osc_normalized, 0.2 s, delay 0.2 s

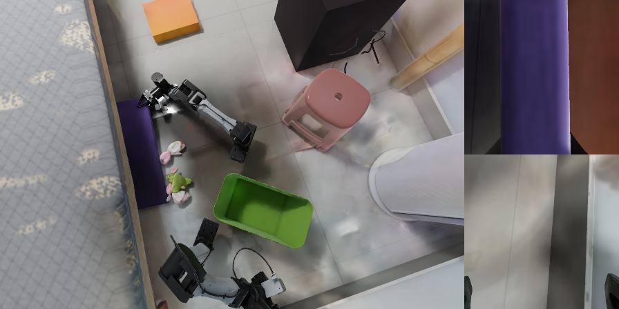R 344 -318 203, 69 1 -73, 59 -58 56, 94. L -604 258 65, -45 -89 -3, 7 -7 100, 24. Camera 47 -11 1180, -7 18 -98, 93 36 0

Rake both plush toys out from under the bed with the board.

[0.000, 0.000, 0.000, 0.000, 0.000, 0.000, -0.93, 0.001, 0.042, -0.003, -0.001, -0.026, -0.011, 1.00]
